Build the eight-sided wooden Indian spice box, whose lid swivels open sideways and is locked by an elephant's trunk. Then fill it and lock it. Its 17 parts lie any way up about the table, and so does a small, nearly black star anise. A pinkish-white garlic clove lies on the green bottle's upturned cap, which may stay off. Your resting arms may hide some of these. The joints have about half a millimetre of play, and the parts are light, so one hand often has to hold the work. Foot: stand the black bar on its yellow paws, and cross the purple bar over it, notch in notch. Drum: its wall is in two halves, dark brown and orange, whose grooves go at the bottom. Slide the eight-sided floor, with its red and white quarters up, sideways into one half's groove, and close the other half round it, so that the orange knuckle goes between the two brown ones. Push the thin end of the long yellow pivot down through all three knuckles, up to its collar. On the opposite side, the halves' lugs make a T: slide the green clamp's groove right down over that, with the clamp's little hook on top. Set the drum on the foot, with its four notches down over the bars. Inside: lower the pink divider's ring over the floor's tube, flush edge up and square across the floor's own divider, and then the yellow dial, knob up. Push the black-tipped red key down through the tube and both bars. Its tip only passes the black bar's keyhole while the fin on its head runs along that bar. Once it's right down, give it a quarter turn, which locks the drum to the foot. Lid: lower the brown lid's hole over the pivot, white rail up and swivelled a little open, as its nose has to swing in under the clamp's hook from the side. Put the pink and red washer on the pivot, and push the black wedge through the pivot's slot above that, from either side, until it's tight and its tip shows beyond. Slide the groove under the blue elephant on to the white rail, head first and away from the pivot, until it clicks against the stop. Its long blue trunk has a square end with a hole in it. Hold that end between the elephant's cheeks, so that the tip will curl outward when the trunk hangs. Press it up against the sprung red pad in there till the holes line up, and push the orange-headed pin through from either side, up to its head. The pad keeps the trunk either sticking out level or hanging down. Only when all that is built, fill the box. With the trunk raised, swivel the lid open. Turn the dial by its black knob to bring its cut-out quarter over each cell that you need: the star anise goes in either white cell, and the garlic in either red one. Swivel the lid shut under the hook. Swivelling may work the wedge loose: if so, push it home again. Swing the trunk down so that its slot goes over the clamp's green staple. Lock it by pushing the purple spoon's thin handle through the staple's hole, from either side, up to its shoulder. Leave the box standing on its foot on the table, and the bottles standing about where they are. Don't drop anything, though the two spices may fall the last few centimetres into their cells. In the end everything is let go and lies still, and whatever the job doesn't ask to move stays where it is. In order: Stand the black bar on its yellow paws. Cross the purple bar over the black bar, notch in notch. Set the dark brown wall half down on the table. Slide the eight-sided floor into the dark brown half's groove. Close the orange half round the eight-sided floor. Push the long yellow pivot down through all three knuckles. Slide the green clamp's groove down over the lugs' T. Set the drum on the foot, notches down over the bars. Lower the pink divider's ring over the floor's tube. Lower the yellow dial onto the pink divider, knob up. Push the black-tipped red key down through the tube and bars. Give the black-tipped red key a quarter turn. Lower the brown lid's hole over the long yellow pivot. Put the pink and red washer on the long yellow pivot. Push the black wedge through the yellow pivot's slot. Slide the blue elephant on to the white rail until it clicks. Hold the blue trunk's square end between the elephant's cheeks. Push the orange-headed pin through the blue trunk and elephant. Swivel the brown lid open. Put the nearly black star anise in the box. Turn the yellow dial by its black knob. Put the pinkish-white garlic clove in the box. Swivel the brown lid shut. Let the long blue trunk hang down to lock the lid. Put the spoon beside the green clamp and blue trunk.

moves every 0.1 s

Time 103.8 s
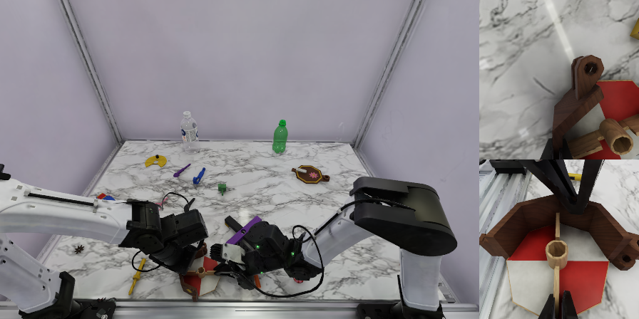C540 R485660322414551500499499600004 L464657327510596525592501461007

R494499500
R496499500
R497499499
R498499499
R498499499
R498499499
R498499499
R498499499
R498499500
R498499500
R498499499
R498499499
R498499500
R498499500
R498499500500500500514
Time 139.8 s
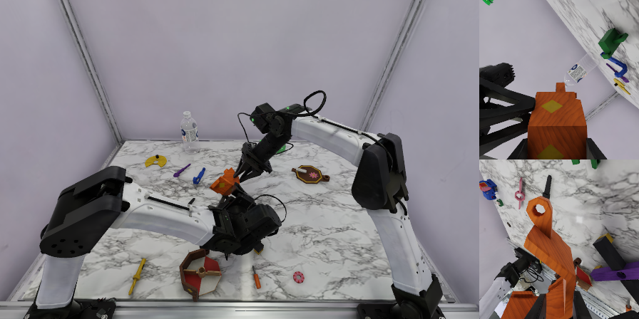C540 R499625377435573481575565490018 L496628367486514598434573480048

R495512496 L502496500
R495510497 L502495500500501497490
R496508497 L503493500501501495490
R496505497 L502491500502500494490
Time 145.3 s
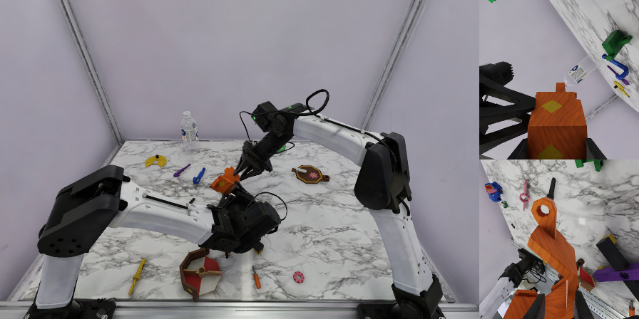C540 R499623378433572482574566490021 L497627367487514598438576481048

R519491502498499497500 L498502501
R520489503498499498500 L496505501499499504490
R517493503 L493507502499499506490
R514496502 L491510502498499507490
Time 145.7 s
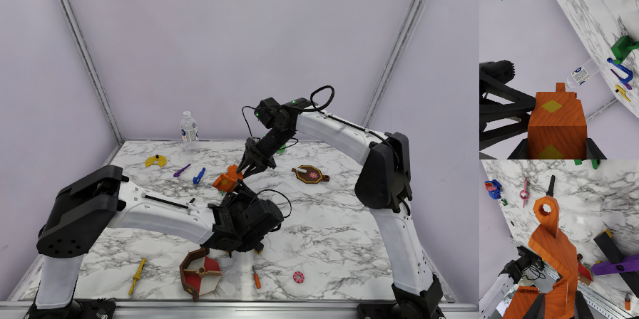C540 R501621378434573482575566491021 L499624367488513598442579482048

R512498502 L490512502498499509490
R511499502 L490512502498499509490
R511499502497500498500 L490512501498499509490
R511499503497500498500 L491512501498499508490
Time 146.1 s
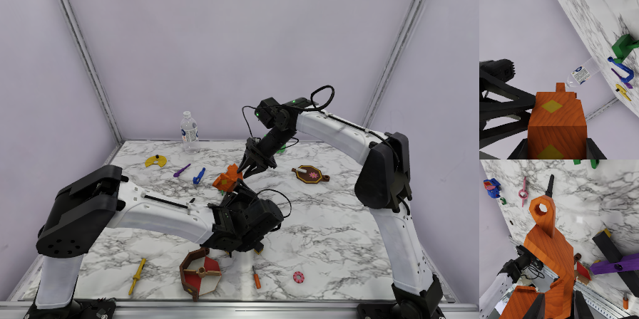C540 R502621378435573481576565491021 L498624367487512598441579483048

R510498503 L492513500498500508490
R507496502 L494515499497501508490
R504493500 L496517500496501507490
R500492499 L500512501497501505490
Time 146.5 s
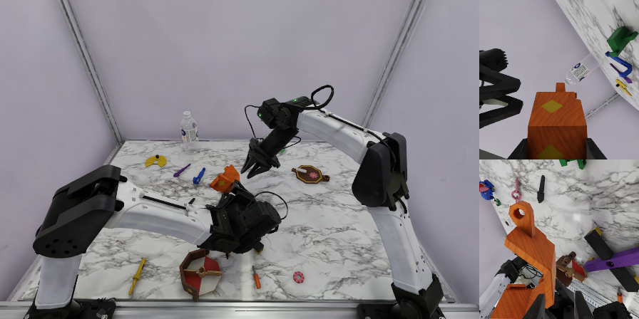C540 R505622379436574479577563489021 L496625366486512598438576482048

R498493499 L501509501498501503490
R497493499 L503507501
R497494500 L503507501
R498496499 L503507501
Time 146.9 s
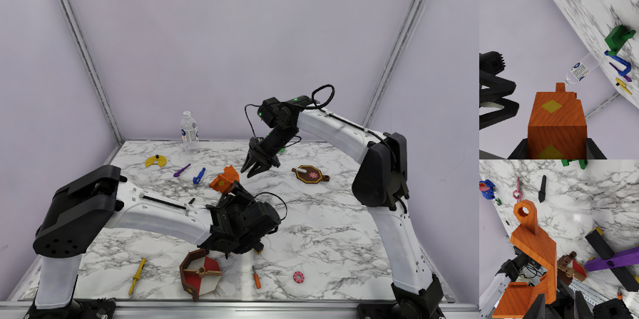C540 R505621379436574480577563489021 L496625366486512598437575482048

R498497499 L503507501
R498497499 L502506501
R499497499 L502505501
R499497500 L501502501
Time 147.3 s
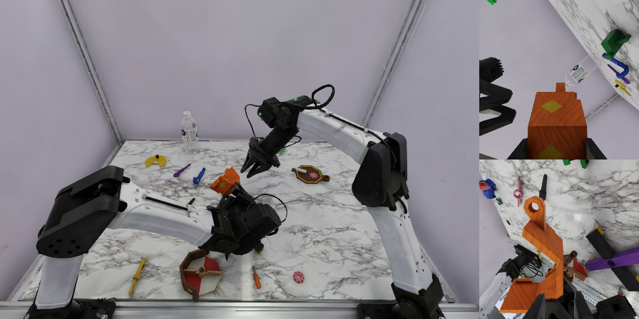C540 R505621379436574479577563489021 L496627366487513598436574481048

R499498500
R499498500
R499498500
hold
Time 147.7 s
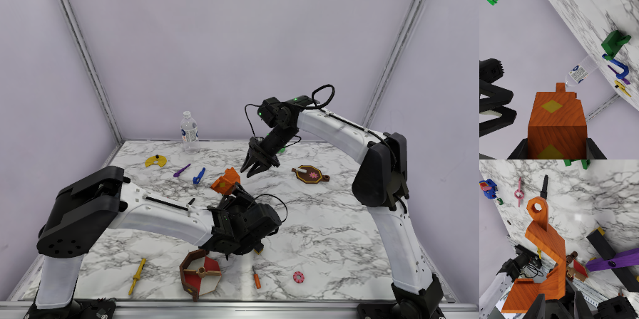C540 R504621379436574480576564489021 L497627366487513598436574481048

hold
hold
hold
hold
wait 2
